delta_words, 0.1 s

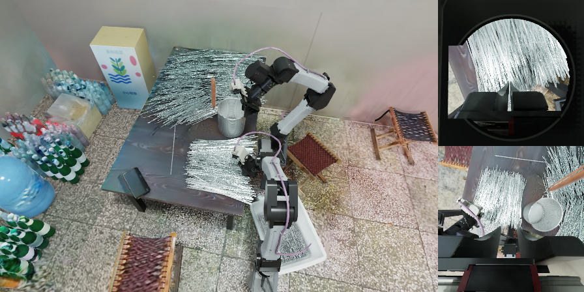R 110 794 732, -63 78 -9, -14 0 99, 39. L 116 1037 560, -59 76 27, 45 3 89, 2. Camera 1594, 0 82 57, 100 0 0

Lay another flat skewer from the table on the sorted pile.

R right 0 tipaway 0 open 1 L left 6 down 14 near 13 tipaway 3 ccw 8 tipleft 4 close 2
